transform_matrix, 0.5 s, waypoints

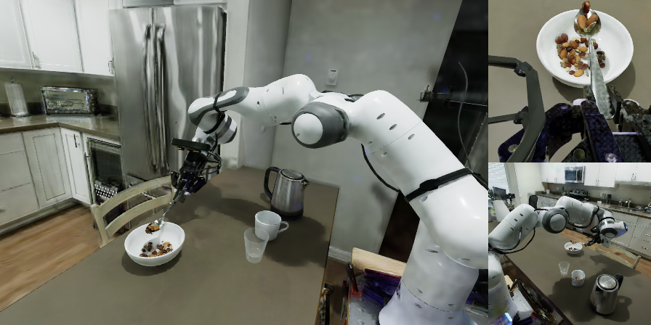R 696 6 136, -12 75 -65, 99 15 -1, 19. Camera 228 555 530, 38 -86 -34, -90 -43 8
matrix: -0.089 0.989 -0.115 0.696 0.648 0.145 0.748 0.006 0.757 -0.008 -0.654 0.136; gripper: 0.019

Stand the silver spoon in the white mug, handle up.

matrix: -0.182 0.960 -0.211 0.541 0.639 0.279 0.717 -0.116 0.747 -0.005 -0.664 0.145; gripper: 0.000
